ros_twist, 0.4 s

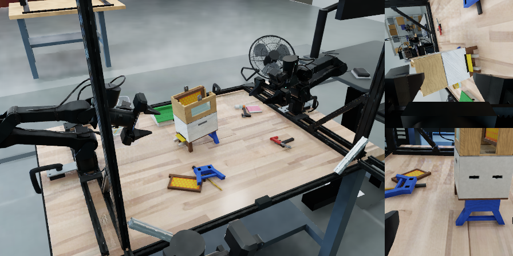R -25 -220 167, -9 97 -21, 100 9 -1, 80. L -17 222 163, -5 -92 -38, 17 37 -91, 80. Camera -937 524 731, 76 -38 -52, -44 -90 0

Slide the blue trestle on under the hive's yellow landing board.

right_twist: {linear: {x: -0.027, y: -0.003, z: -0.021}, angular: {x: -0.13, y: 0.03, z: 0.12}}
right_gripper: {position: 0.080}
left_twist: {linear: {x: -0.093, y: -0.015, z: 0.024}, angular: {x: 0.91, y: 0.10, z: -0.26}}
left_gripper: {position: 0.080}
